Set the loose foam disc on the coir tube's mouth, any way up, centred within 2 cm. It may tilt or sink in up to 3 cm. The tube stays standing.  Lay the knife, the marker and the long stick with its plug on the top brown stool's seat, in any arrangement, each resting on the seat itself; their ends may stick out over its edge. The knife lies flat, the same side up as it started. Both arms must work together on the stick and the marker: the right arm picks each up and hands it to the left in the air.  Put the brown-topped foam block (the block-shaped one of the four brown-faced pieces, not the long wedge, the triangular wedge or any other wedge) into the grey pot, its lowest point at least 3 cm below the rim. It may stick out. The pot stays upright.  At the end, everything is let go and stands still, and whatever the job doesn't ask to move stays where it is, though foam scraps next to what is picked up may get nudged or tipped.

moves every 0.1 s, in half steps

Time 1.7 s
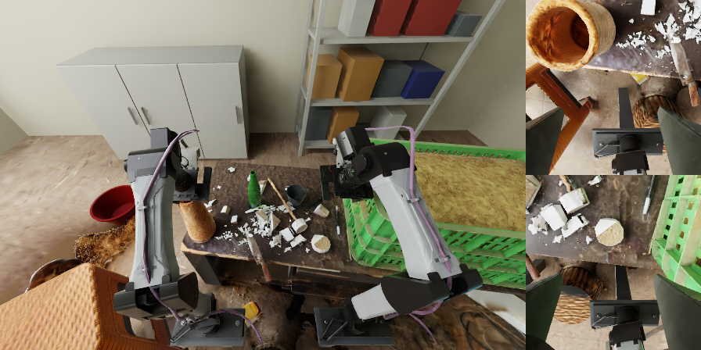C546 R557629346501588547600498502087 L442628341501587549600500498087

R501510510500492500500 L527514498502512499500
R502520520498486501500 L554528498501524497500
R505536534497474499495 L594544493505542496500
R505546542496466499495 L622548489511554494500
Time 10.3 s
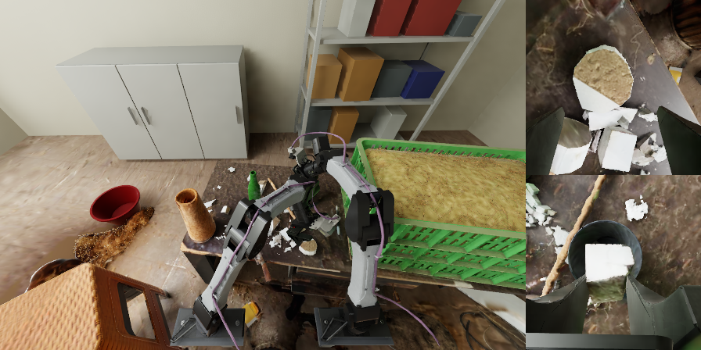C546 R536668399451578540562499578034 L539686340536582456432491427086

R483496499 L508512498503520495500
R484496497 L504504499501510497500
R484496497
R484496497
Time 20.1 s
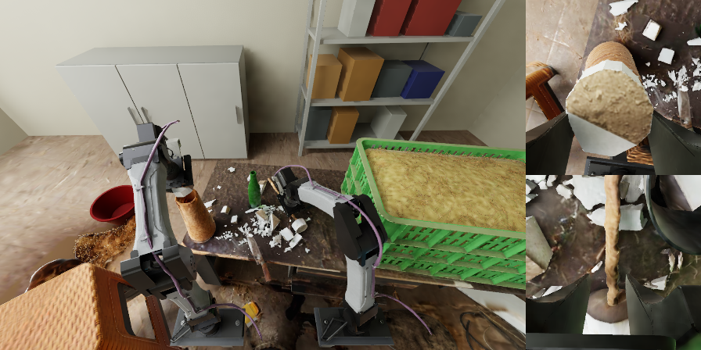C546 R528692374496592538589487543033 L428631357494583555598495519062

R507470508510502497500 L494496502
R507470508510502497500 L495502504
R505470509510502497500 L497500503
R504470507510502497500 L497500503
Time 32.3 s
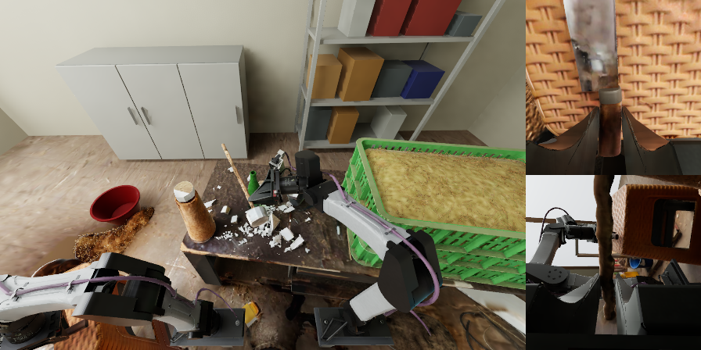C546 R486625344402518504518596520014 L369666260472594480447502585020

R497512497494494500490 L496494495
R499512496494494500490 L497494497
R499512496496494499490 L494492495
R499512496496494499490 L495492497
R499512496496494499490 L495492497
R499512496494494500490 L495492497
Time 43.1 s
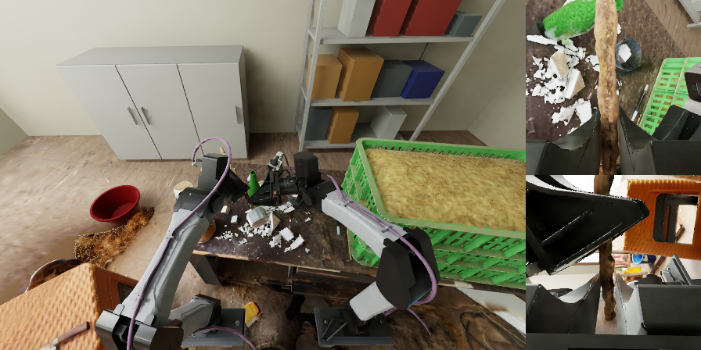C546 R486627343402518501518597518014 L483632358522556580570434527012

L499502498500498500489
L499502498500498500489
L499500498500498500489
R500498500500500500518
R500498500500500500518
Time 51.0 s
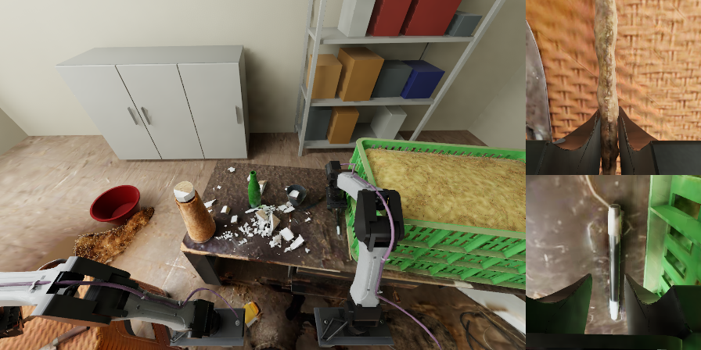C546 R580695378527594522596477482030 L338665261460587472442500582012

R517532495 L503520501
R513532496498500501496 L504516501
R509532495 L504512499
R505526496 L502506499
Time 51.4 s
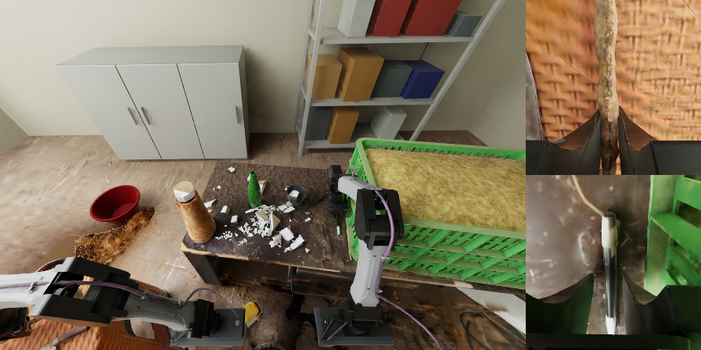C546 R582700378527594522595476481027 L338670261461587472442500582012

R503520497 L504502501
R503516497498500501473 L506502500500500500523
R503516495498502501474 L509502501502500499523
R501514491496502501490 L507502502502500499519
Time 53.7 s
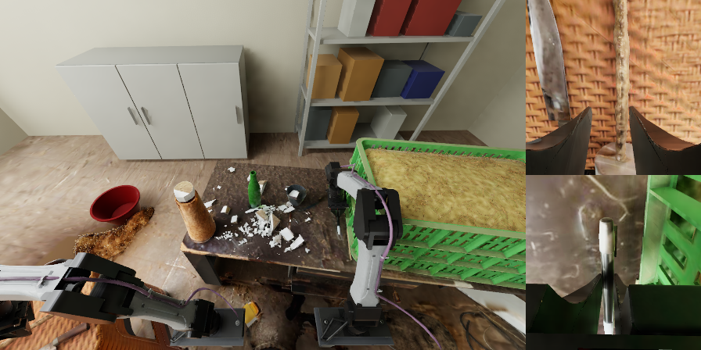C546 R580694375527595515596475484010 L348658265464589472447505585034

R406396528522498529491 L605368601515540514500
R387400515522496543491 L624392607519542507505
R373394511526494555491 L633418609520544498505
R362390508526492563491 L635440608522546495500
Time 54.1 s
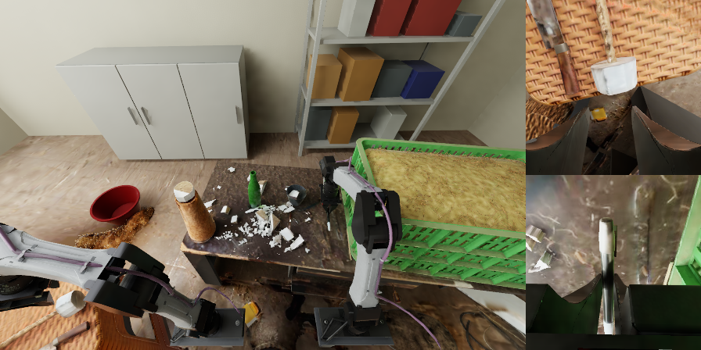C546 R566686375511598518599492486010 L367643279460591486465499594039

R356388502524492568491 L637448608522546495500
R351390495520490571491 L644450603524548497500
R350388491519488572491 L648452602527548498500
R351384486517486572491 L652458596529550497505
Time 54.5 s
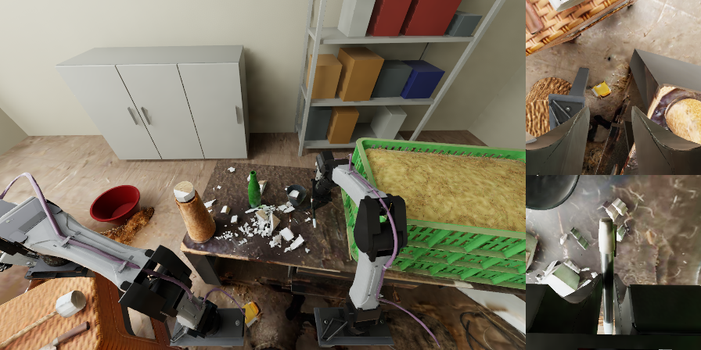C546 R548678373481596523597521491010 L389637294463593503489492599040

R350382485517486572491 L656464595529552497505
R352380482515484573491 L659468590532554496505
R355380473510484572491 L662470587534554494500
R361380466504482572491 L663470578535554491500
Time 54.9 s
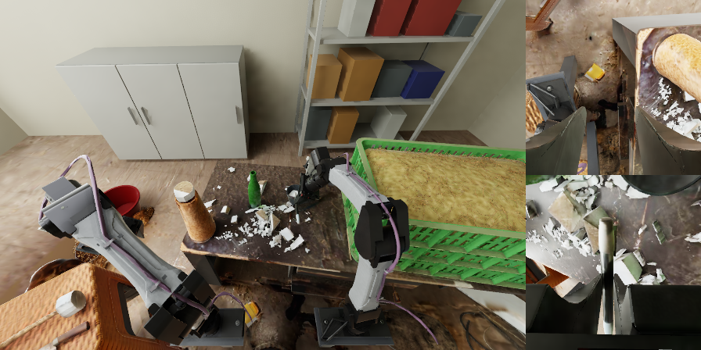C546 R528668373452584525587550499010 L413633308469592525521481596045

R364380461501480571491 L666470573536554489500
R368378456500478571491 L663468566538552486500
R372374453499474570491 L663466557538552482500
R377370444495472569491 L657464551538552480500
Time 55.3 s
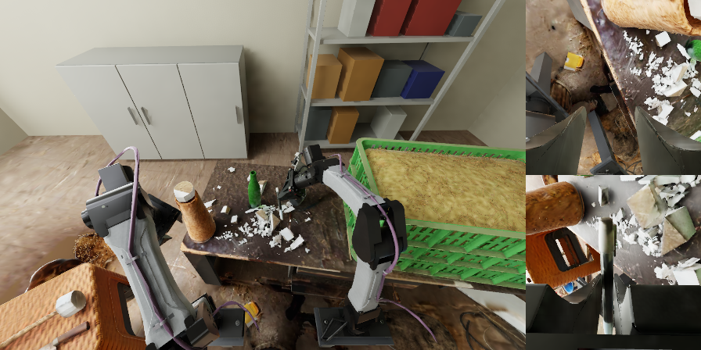C546 R510658371428566520568573507010 L437630320484587547549465580045

R383368441494468567491 L656464547537552478500
R388366437491464566491 L655464539536550474500
R393368435491462564491 L655462531533550473500
R402372437489458558491 L650464524531548471500
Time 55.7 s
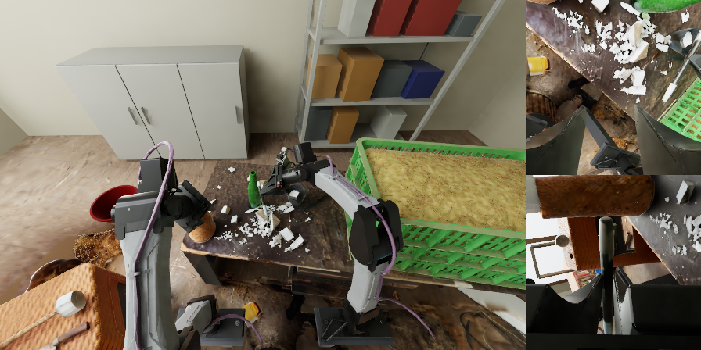C546 R493644366410542509543589516010 L459625329508576564568448553045

R410378434485456553491 L647466521528548470500
R426394444485460545491 L624482520521538472500
R442402449487464538491 L605496519514530477500
R466420458489474525491 L572510517507518483500
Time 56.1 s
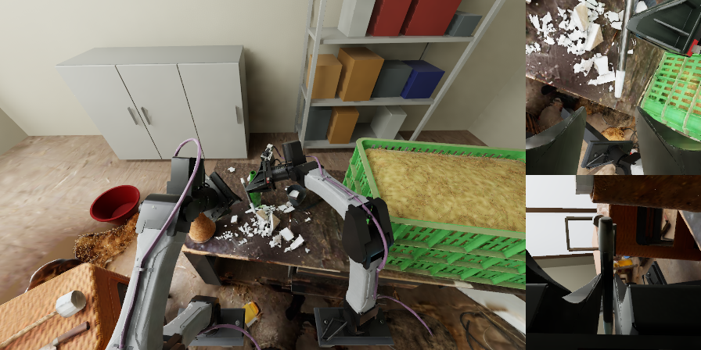C546 R481635361403523493522596517010 L477624337529566570571437530045

R483436466492480515491 L550516513502510487500
R492446473497486511491 L528510504499504490500
R493452479499488511491 L519502494498502492500
R493456479501490510491 L513492489500502494500
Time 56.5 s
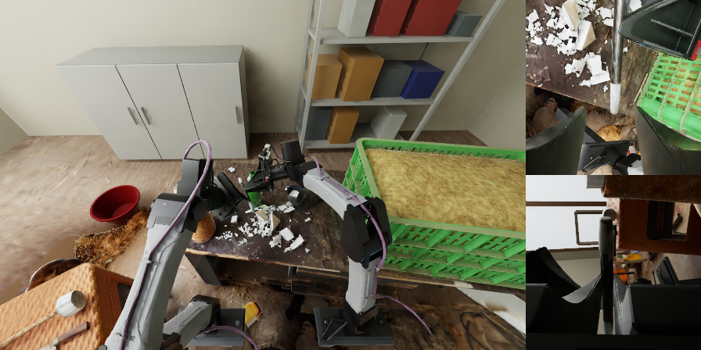C546 R480633360403520490519597515010 L481627339532565569570435529045

R494456481503490510491 L513490489500504494500
R495460478502490508491 L513490489502504493500
R495462478502490508491 L513490489502504493500
R495462478502490508491 L512490490503502495500
R495462478502490508491 L512488490503502495500
R495462478502490508491 L513488488503504495500
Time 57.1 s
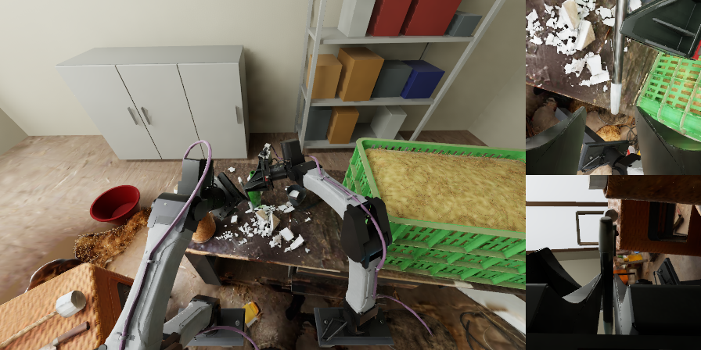C546 R480632360402520490518597515010 L481628339532566569570435529045

R495462478502490508491 L513488488502504493500
R496462482502490508491 L513488488502504493500
R498468486504494505491 L513488488503504495500
R499478492 L511488488503504495500
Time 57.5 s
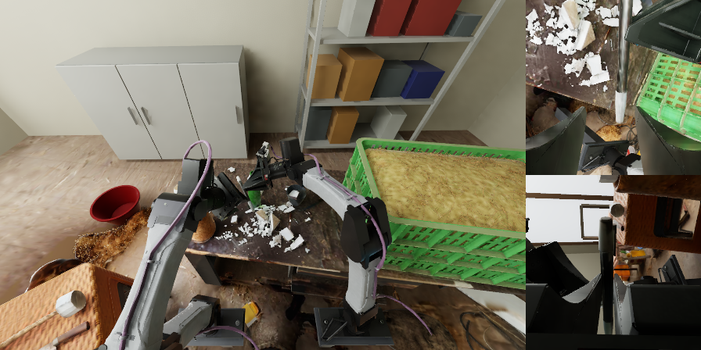C546 R479629358402517486515598516010 L481628339532566569570435529045

R500486494 L511488488503504495500
R500486494 L513488488503504495500
R500486494 L512488490503504495500
R500486494 L511488488503502495500
R501486496 L511490488503504495500
R501486497 L511488488503504495500
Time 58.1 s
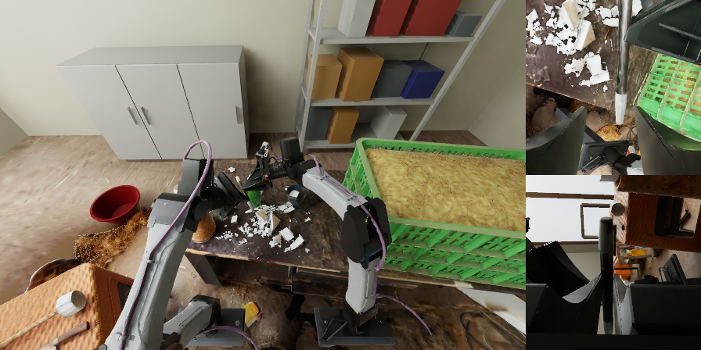C546 R479629358403517486515598515010 L481628339532566569570435529045

R501488497 L513488488503504495500
R501490497 L513488488503504495500
R501492497 L511488488503504495500
R501492497 L513488488503504495500
R501492497 L513488488503504495500
R501492497 L511488488503504495500
R501492497 L522494497503504495500
R501492497 L532502509503504495500
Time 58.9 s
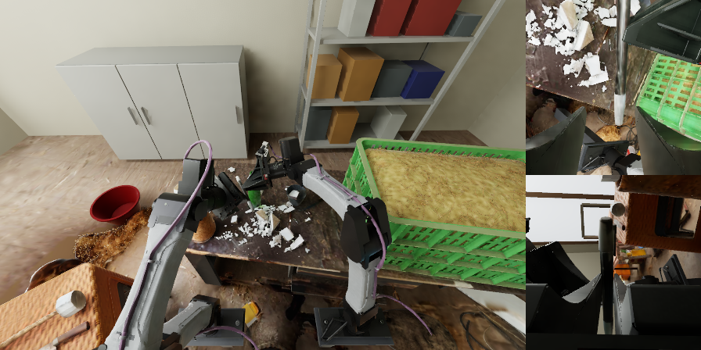C546 R479628358402517486515598516010 L482627340533565569570435528045

R501492497 L540514519500502494500
R501494497 L539524523
R501494497 L531522518
R501494497 L523514512
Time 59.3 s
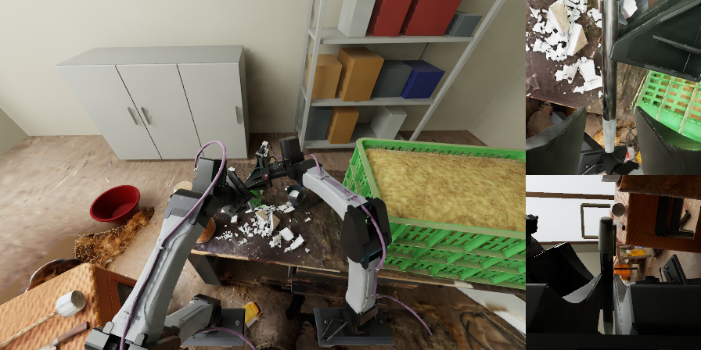C546 R479628358402517486515598516010 L487632345533565568570434528045

R501494497 L515502501
R501494497 L513496496
R501494497 L512492492
R501494497 L512492492
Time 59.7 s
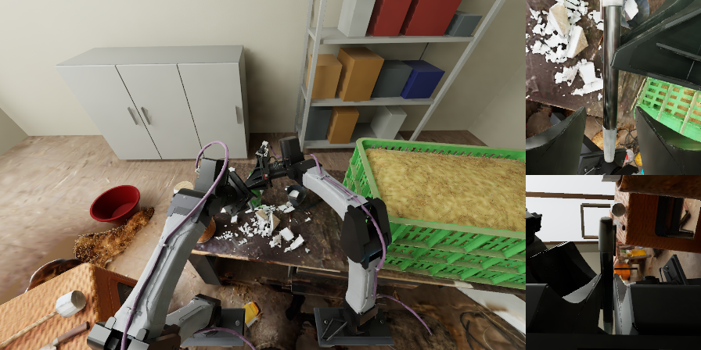C546 R479628358402517486515598516010 L487633346533565569570435529045

R501496497 L512492492
L512492490
L512492490
L512492490
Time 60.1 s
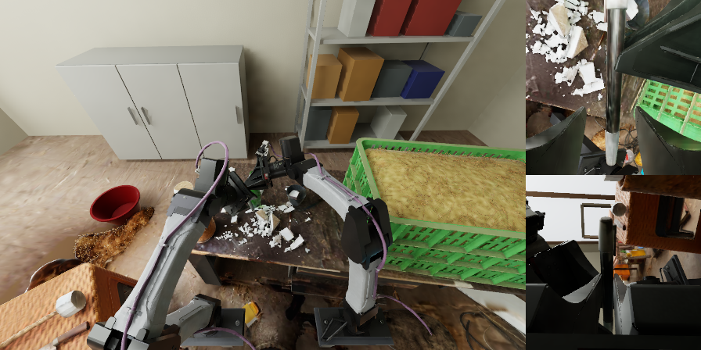C546 R479627358402517486515598517010 L487633346533565569570435529045

L512492490
L512492490
L508492493
L506492494
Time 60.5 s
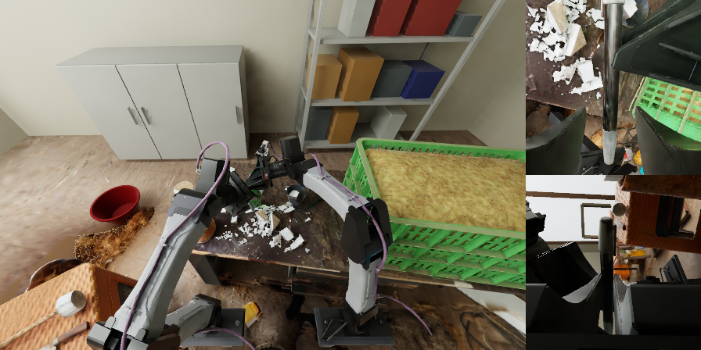C546 R479627358402517486515598517010 L488633346533565568569434529045

L505494494
L505494494
L503492495
L503492495
L503492495
L503492495
L503492495
L503492495
L503492495
L501492496
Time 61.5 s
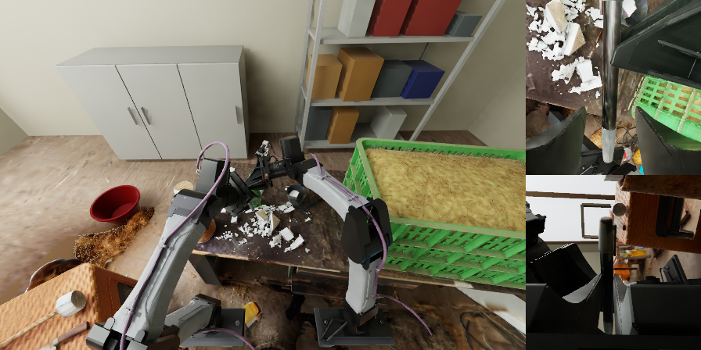C546 R479627358402517486515598517010 L488632345534565568569434529045

L501496497
hold
hold
hold
L500498500500502500460
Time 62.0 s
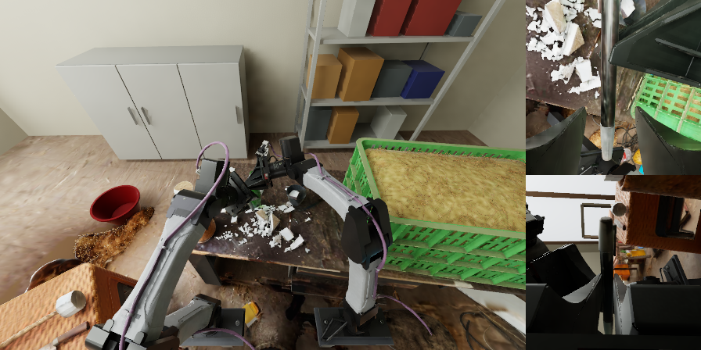C546 R479627358402517486515598517010 L488632345534564569569433528035

L500500500500502500460
L500500500500502500475
L500498500500502500490
L500498500500502500490
L500498500500502500490
R500502500500500500519
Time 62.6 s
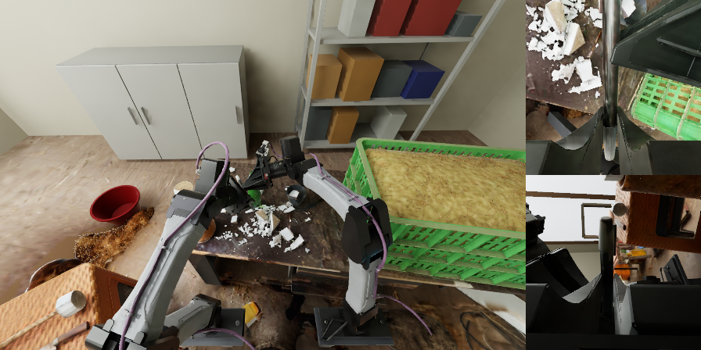C546 R479627358402517486515598516012 L488632345534565569569434529011

R500502500500500500519
R500502500500500500515
hold
hold
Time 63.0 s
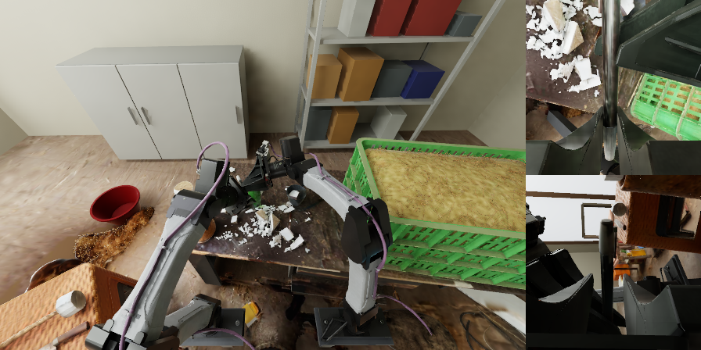C546 R479627358402517486515598516028 L489632345535564568569433528011

hold
R523498505500508500500
R547492508500516500500
R577482511498532501500 L472490496499490504490
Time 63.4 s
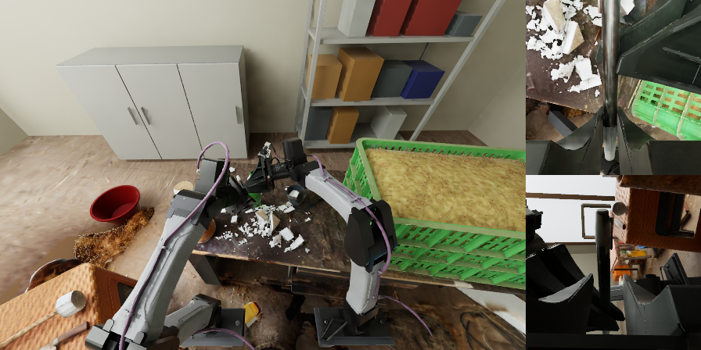C546 R482627357402516489514598516028 L488633344534565567570434528011

R601472520500546500500 L444482490499482509490
R593476523497550499500 L398466484500466513490
R574484523495546497500 L367450479502458518490
R543500522492532496500 L347448473502450520490
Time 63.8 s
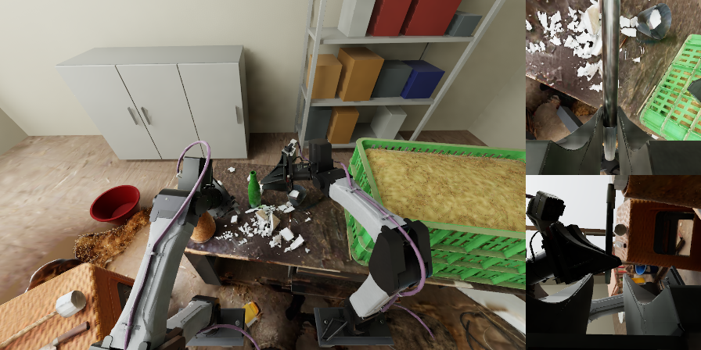C546 R497621357401515509516597516028 L473630340519572567567441545011

R520512523490522495500 L342452470501448523490
R510514524492514496500 L339470463493448523490
R509514520495512497500 L340482458486448523490
R508512518495510497500 L342496458479448521490
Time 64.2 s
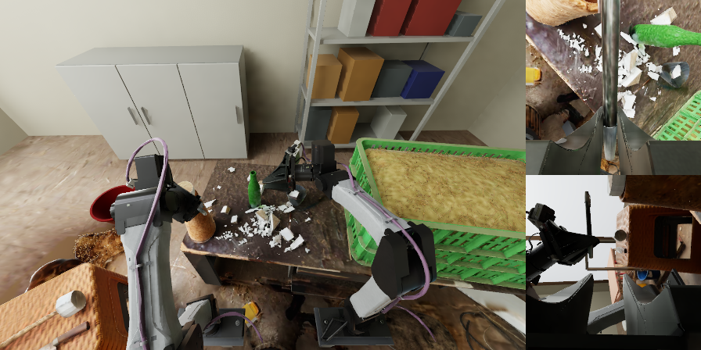C546 R497622357402515512517598513028 L447626333491577564553450568011

R508512518497510497500 L342510458474450519490
R508508518497508497500 L341518456471452515490
R507508517497508497500 L342520452471454513490
R507508517497508497500 L341522450472456511490
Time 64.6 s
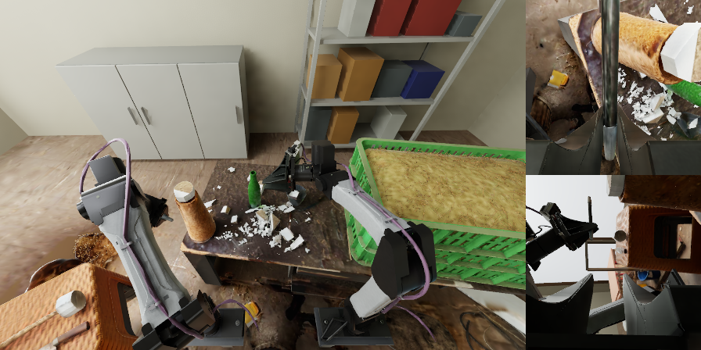C546 R497622357402515513517598513028 L421629326472584546532463587011

R507508517497508497500 L341522450471456509490
R507508517497508497500 L341522448473460508490
R507508517497508497500 L343524447475460506490
R507508517497508497500 L343524443477462505490
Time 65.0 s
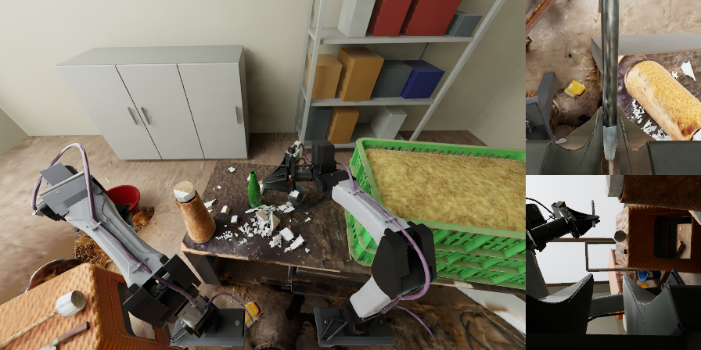C546 R498623358402516513518598512028 L396633318463589527511476596011

R507506517499508498500 L343524441480462504490
R504504513 L347530433482464504490
R502504508 L349536428482464504490
R502502506 L359546419482466502490
